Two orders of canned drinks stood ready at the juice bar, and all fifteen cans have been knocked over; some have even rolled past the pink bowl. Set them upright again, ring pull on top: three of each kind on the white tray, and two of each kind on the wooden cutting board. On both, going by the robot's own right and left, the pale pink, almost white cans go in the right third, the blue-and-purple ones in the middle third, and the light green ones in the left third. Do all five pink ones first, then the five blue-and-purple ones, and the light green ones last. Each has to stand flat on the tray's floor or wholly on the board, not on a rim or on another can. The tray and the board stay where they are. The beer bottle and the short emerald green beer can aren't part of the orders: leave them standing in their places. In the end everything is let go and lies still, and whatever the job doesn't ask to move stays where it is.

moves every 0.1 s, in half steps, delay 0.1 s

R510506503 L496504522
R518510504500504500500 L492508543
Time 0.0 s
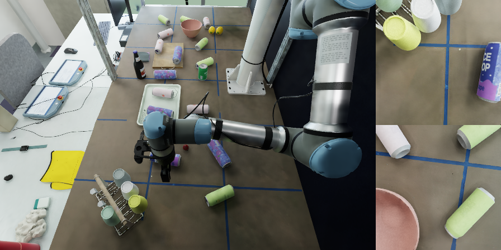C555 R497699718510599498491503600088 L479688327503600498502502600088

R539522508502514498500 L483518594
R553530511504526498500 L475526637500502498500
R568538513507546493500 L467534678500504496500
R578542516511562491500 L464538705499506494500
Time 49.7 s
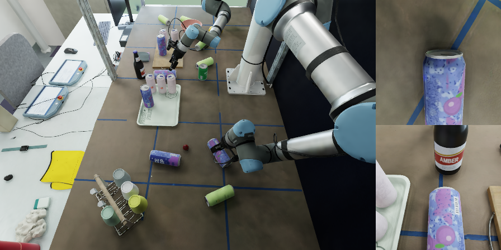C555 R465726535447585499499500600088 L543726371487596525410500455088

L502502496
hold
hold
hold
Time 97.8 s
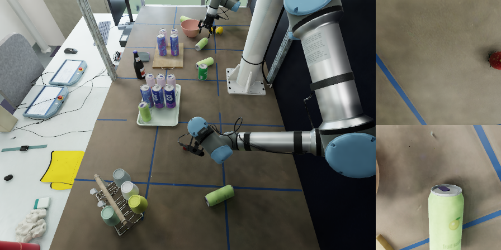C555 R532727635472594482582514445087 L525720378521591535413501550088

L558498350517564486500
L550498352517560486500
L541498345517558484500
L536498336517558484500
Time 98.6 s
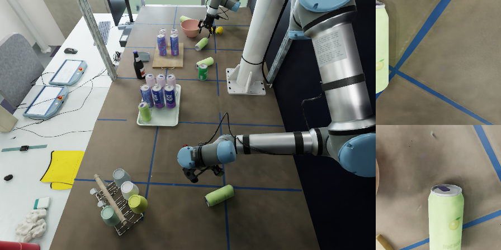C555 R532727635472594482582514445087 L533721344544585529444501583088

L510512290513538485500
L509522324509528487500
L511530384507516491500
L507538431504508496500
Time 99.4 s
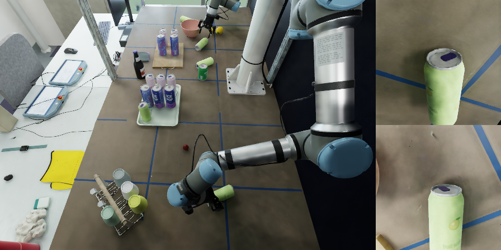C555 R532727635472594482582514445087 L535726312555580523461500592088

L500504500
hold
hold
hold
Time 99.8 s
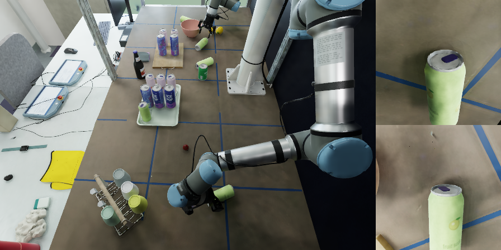C555 R532727635472594482582514445087 L535727312555580524461500592088

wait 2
R498516500 L502522502
R496530502 L504544504
R492558503 L508574503
R490582501 L513596505
R488588501 L515596505
R488586501 L513588505
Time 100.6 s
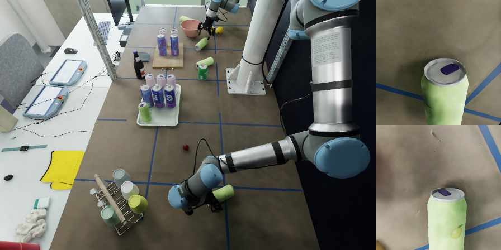C555 R532733636472594482582514445087 L535734313555580523461500592088

R490572501 L512568503
R492560501 L510552501
R494546501 L506534501500500500460
R496536500 L504522500500500500460
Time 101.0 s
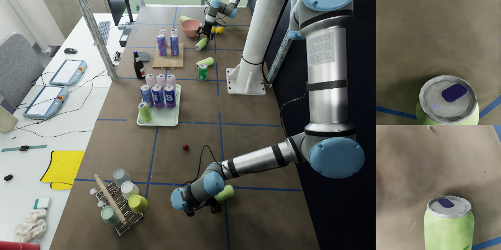C555 R530742636472594482582514445087 L537744313555580524461500592088

R496524498500502502460 L502512500500500500460
R498516498500502502460 L500506500
R498508498500500500460 L500502500500500500460
R500504498 L500500500500500500460
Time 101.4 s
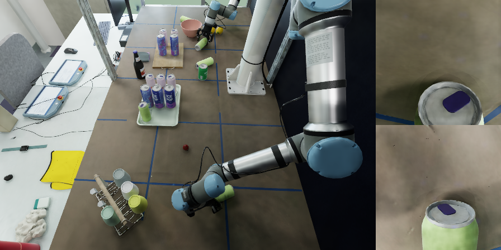C555 R530746636472594482582514445080 L537746313555580524461500592061

R500502500498500500460 L500480500500500500460
R500502500500500500460 L500462500500500500460
R500478500500500500460 L488434501500500500460
R500456500500500500460 L476414500
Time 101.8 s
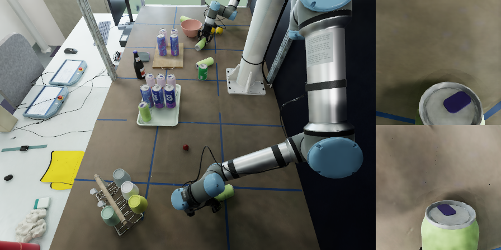C555 R530746636472594482582514445059 L537744313556580524461500592058

R498428500 L458416500
R494406503 L442426502
R492412503 L442444504
R490424503 L448458503
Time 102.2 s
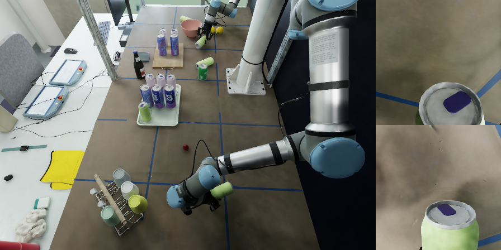C555 R529739636472594482582514445059 L533735314556580524461500592058

R492448501 L464474502
R494468501 L478484500
R496482500 L490490499
R498490502 L496494498
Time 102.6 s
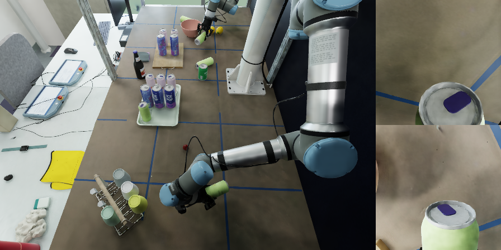C555 R529732636472594482582514445059 L528731314556580524461500592058

R498494502 L498496498
R500496502
hold
hold
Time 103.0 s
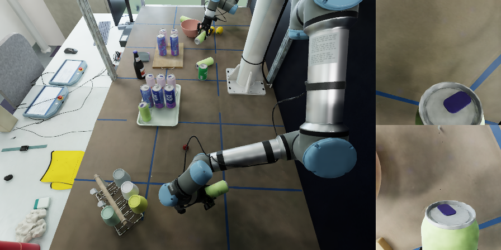C555 R528731636472594482582514445059 L527731314556580524461500592058

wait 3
R492490481502498500490 L490494517
R484480461504496498490 L479486534
R469460429515478490490 L455470573497504506490
R456442400526462481490 L434456607495506513490
R449434388542442476490 L415446635492514523490
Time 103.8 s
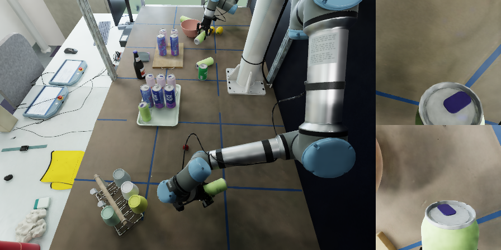C555 R527729632474595484584514448059 L525729317555580523461500592058

R445430385553428471490 L403440654489518533490
R441432389566416471490 L399440663486524544490
R439434393574408475490 L398444665485530552490
R434440400583402482490 L398452665484534560490
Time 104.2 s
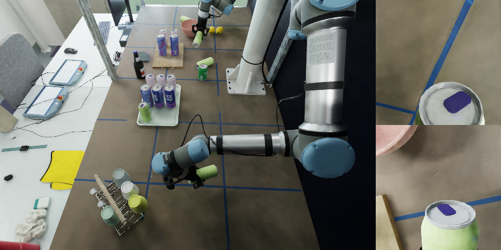C555 R520722619486599499596513476059 L513722334546587516468500595058

R430444404587398489490 L398458665486536564490
R427452409592396499490 L398466665489538569490
R421460413593394509490 L398472665491540573490
R415466414592396521490 L398480665493540577490
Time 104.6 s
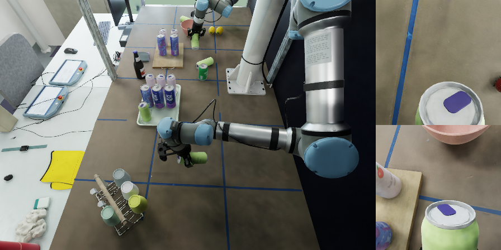C555 R511716607485595528597509521059 L501717353523597504483500599058

R411470414588396532490 L397484663498542579490
R405474411583398542490 L397488663502542580490
R401476409575400551490 L399492663504542580490
R394480406566404558490 L400492665508542580490
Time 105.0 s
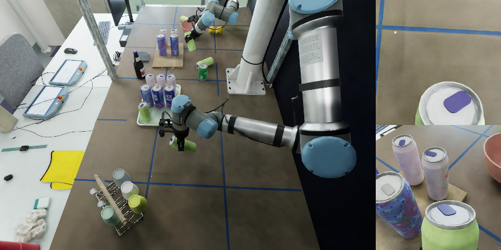C555 R500713598457576548578504563059 L488716372492600500501501600058

R390484402558406563490 L400494665512542579490
R377486395546414564490 L400492667516542577490
R367490392538422563490 L400494669517542575490
R346492388525442548490 L398494671521540570490
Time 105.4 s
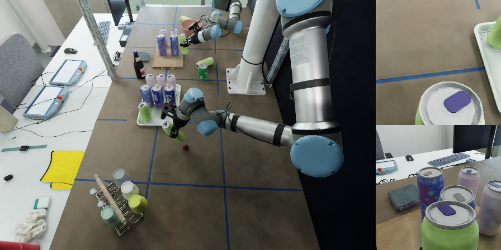C555 R486711586423550540546501589059 L476715391460591507519500598058

R328494388517460534490 L398494673523538566490
R321494413510478521490 L397496677522534560490
R317492434505488514490 L395498681521532554490
R335502480503494508490 L400512671518526544490
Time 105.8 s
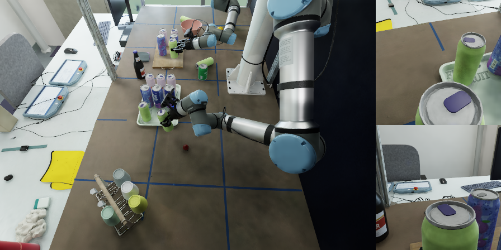C555 R467711573409533526528499596059 L463715412439576523535500594058

R353512520 L405524662515522535490
R389540537 L426548628512514525490
R420566540 L445568596508510517490
R451576529 L466574562505506510490
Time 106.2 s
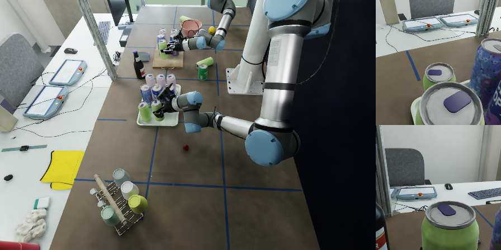C555 R449713573408531525526499597059 L451717431430563534544500590058

R472578519 L481574536503504506490
R483564510 L492562519
R490552505 L497550510
R494534501 L499534506
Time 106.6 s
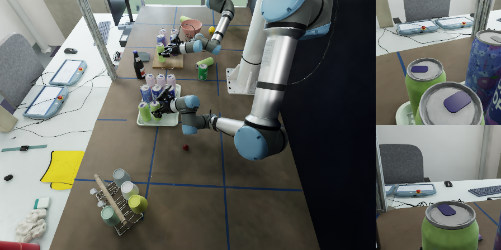C555 R444722576408531525526499597059 L448726436429560536545500589058

R498520498 L500520504
R500510498 L500512502
R502506496 L500506502
R502502496 L500504502
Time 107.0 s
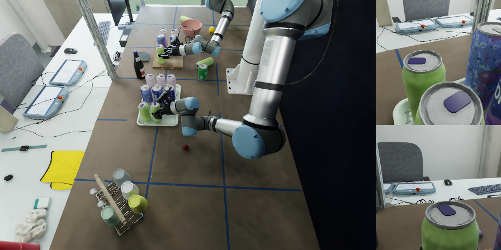C555 R444725576408531525526499597059 L448729437429560536546500589058

R502502496
hold
hold
hold
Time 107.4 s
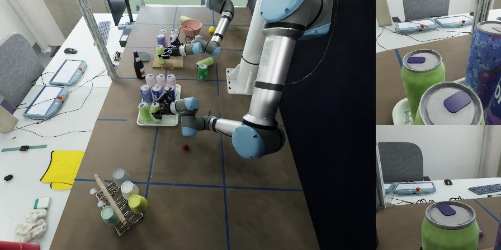C555 R444726576408531525526499597059 L448729437429560536546500589058

hold
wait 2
R498498502500500500529 L500498500500500500530
R498498502500500500529 L500498500500500500530
R498498502500500500529 L500498500500500500530
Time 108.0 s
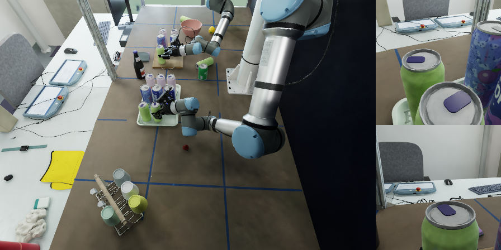C555 R444726576408531525526499597059 L448729437429560537546500589058

R498498502500500500529 L500500500500500500530
R508484499500500500524 L513490493500500500529
R516468496500500500507 L527480483500500500513
R536426496 L559454470
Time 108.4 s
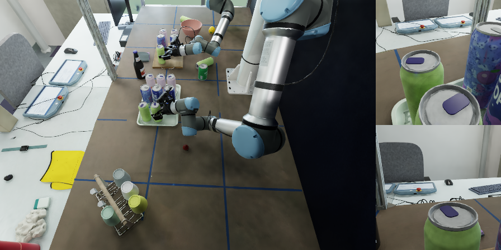C555 R444725576408531525526499597087 L448728437429560537546500589088

R552390495 L590434459
R557352506500502496500 L625422460498496496500
R556324523499502494500 L651416463497492492500
R556330561497504490500 L657426503495488486500
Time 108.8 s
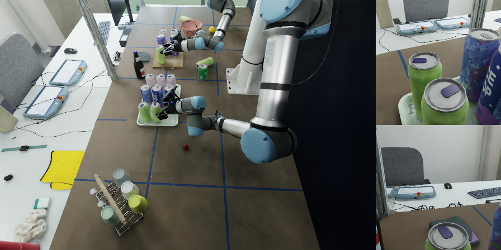C555 R449713575408531525526499597087 L458722433429560536545500589088

R556344595497506488500 L657440541492484481500
R558376641496508484500 L647456588490478475500
R565404672494510480500 L639470623487472469500
R569434696494512477500 L629480646486466463500
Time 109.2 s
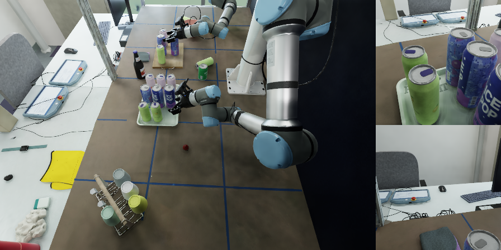C555 R456694585410535526528499596087 L476714437432566530540499592088

R575454710491514475500 L620486659486462457500
R575470716489516471500 L613490668487460453500
R578480719489518469500 L609492670487458449500
R578488719487518467500 L605496671489456445500
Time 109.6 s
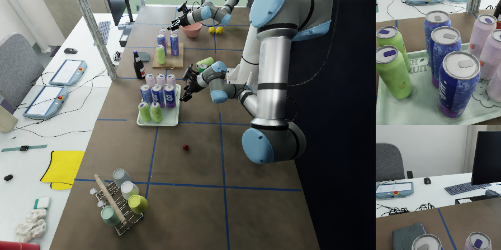C555 R464688610416545530533499594087 L491713456440579516525499597088

R580494719487518465500 L601496671490454443500
R580502717485518465500 L597498673494452442500
R579506715483518466500 L595498674496450440500
R581514715483520466500 L592500676500450440500
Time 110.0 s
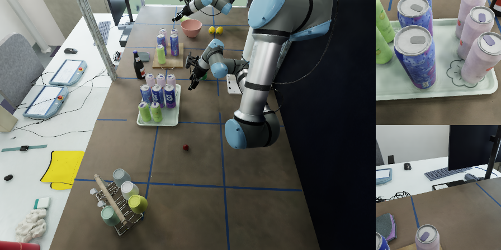C555 R473687636426558533540499592087 L502713477459591504507499600088

R581518715483520466500 L590502678502450440500
R581528713483520466500 L584502681506450439500
R581534713481518468500 L580502685508450441500
R579546711481518468500 L577504689510452443500
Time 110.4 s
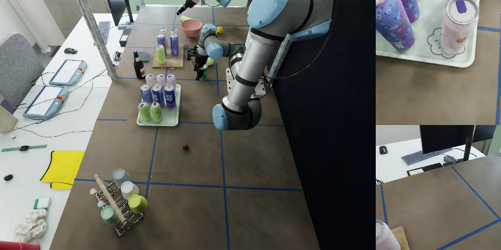C555 R482689662438571533547500588087 L513713498483598498486499599088

R579558713481518470500 L573506694513452445500
R579574709483516472500 L566510701515456448500
R576588706483516473500 L558514703515458452500
R574606700484514477500 L547520710518462458500
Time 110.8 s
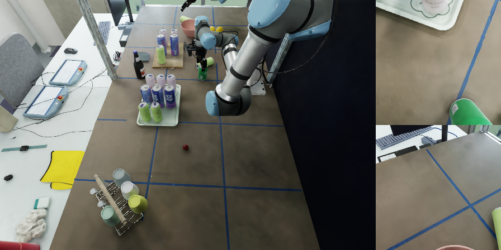C555 R491695687450580532553500585087 L522715521506600503467500594088

R573618696486512479500 L539524715516464462500
R568626684488510483500 L531530710515470468500
R564630677491508487500 L526536706512476475500
R549620648493506491500 L525546672508484481500
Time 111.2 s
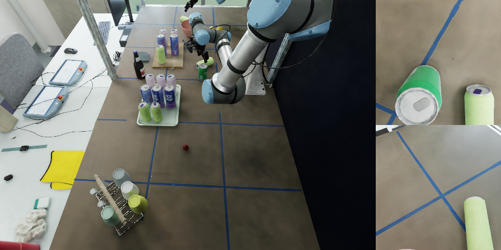C555 R499709710458586529557500582087 L527718547521597511453500588088

R536612623495504492500 L520554641507490487500
R521590586 L515554595503494492500
R508574558 L512552559502496496500
R501550532 L507538533
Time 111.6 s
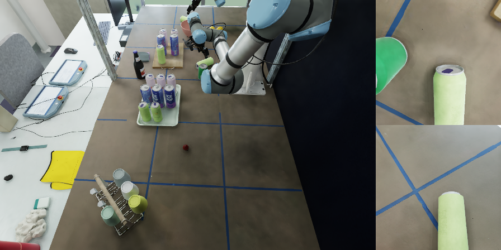C555 R504722726462588528559500581087 L529723564526595516448500585088

R498532518 L506524518
R499518508 L503514510
R500510504 L503506506
R500506502 L502504504
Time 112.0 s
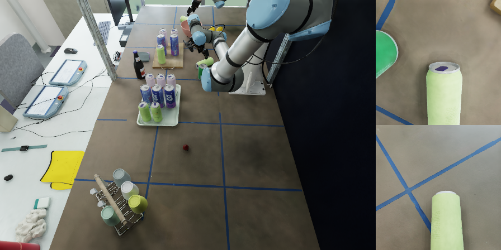C555 R504727729462588528559500581087 L530727567526595516447500585088

R502504500 L502502504
hold
hold
hold
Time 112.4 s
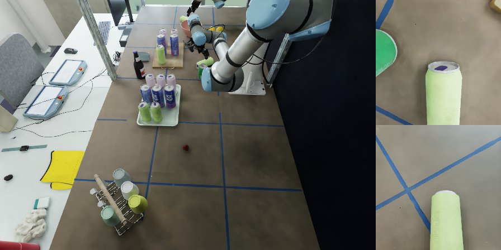C555 R504727729462588528559500581087 L530727567526595516447500585088

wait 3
R493522507 L502522500
R487544511 L504544500
R478574518 L506574501
R468598523 L506598501
R470596523 L506598499
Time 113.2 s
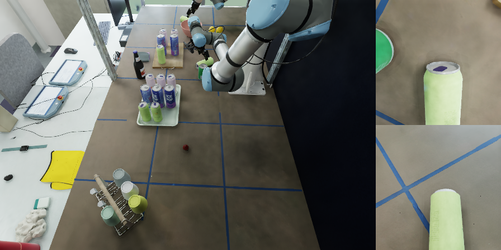C555 R503732730463589528559500581087 L530732568526595516447500585088

R472588521 L506592499
R477570516 L504572500
R483552512 L504554500
R487534507500500502460 L502536500500500500460
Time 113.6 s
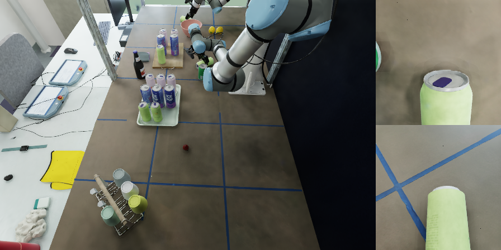C555 R499743733463589528559500581087 L531743568526595516447500585088

R492520505500500502460 L500522500500500500460
R494512503500500502460 L500512500500500500460
R496506502 L500506500
R498502500500500500460 L500502500500500500460
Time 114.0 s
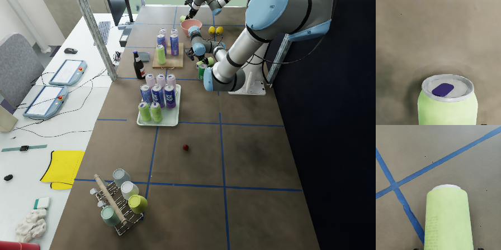C555 R498746733462588528559500581065 L531746568526595516447500585071

R498500500500500500460 L500500500500500500460
R500478500500500500460 L500476500500500500460
R500456500500500500460 L500452500500500500460
R500428500 L490424501500500500460
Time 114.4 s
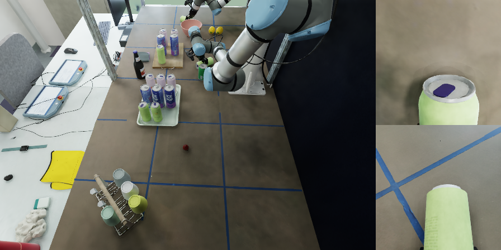C555 R498746733462588528559500581058 L531746568526595516447500585058

R500406502 L480404500
R500412502 L472414497
R500424502 L468428497
R500446502 L476450500
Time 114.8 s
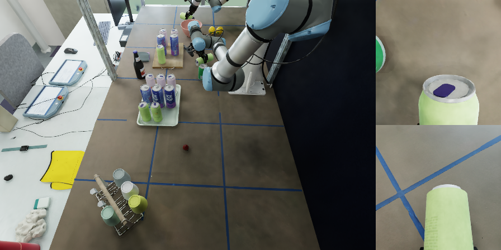C555 R498737733462588528559500581058 L530736568526595516447501585058

R500466502 L482466502
R500480502 L488480501
R500488502 L492488501
R500494502 L494492501
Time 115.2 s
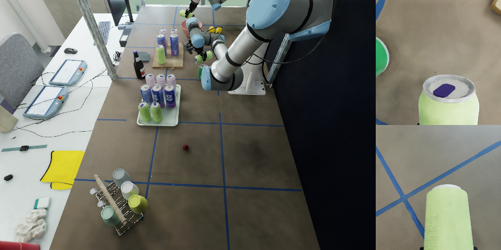C555 R498732733462588528559500581058 L528732568526595516447501585058

R500496502 L496494500
L498494500
L498496500
hold
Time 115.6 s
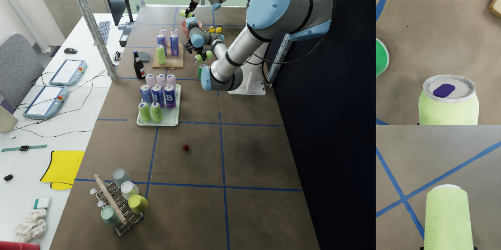C555 R498731733462588528559500581058 L527731568526595516447500585058

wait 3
R502488482 L507486493
R506476463 L515470486
R512448420500508500490 L529434469500502500490
R519424386500516500490 L543404450
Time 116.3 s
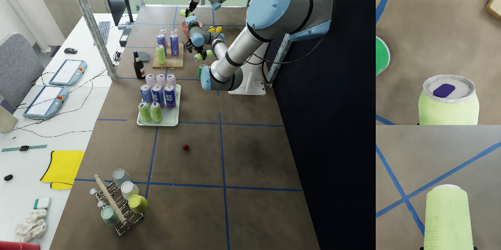C555 R498730732462588528559500581058 L528729568526595516447500585058

R524402355500530500490 L545382421500506500490
R528390334500540500490 L544370397500508500490
R529388322500554500490 L523380363500512500490
R528388316500562500490 L500392337500514500490
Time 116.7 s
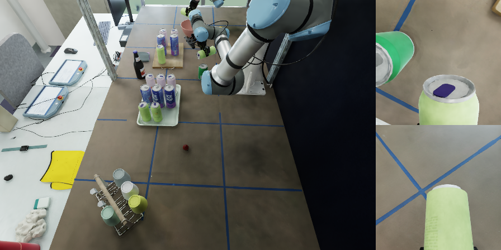C555 R501719716465588531567500574058 L532716560526595516449500586058

R524398315500574500490 L478416317500518500490
R518406311500580500490 L461436305500520500490
R514420312498588498490 L446454300498522502490
R508432312494592497490 L438468297497522506490
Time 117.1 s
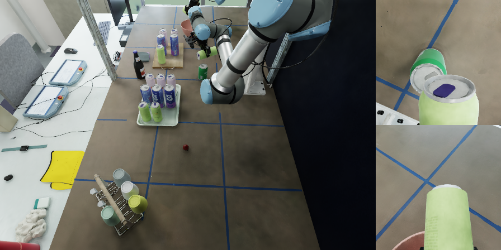C555 R503707694476589540586500551058 L531704540527595514455500589058

R504444311485594495490 L430478300492524517490
R498454311475596494490 L426484302488524525490
R494462314466598497490 L425490310484526538490
R488468316456598500490 L424494315483526548490
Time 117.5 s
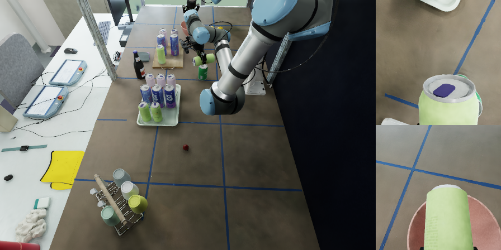C555 R503701671494591541599500515058 L523701516523597509464499593058

R483476323448598507490 L424498323482524558490
R479480323443598512490 L423498329480524564490
R475486328437596518490 L424500335481524570490
R473488328436594524490 L426500340483524574490
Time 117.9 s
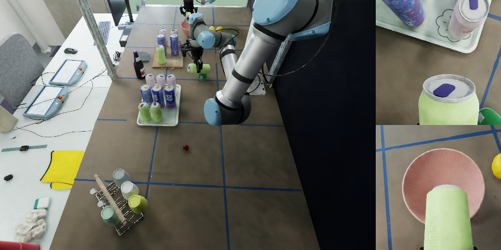C555 R501698649504598521597502474058 L513700495501600501474500597058

R469492332435592533490 L426500344483522576490
R470494334438590540490 L427498348486522580490
R470496334440586546490 L425498353488520582490
R470498336441584552490 L425496355490520581490
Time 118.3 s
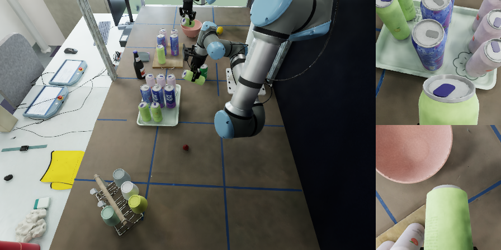C555 R497697629493600495579502439058 L504701476470595495484500599058

R466498337446582560490 L423498355492520581490
R464496335448580565490 L421498355492518581490
R460498333454578569490 L419502355494518581490
R458498333459574570490 L415504354496518579490
